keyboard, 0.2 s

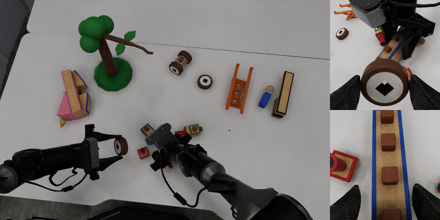R -6 830 181, -33 88 33, 75 3 66, 52. L -134 733 161, 81 51 29, 8 40 -92, 51. Camera 870, 0 94 35, 100 0 0

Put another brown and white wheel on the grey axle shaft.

R> r1 w1 L> x11
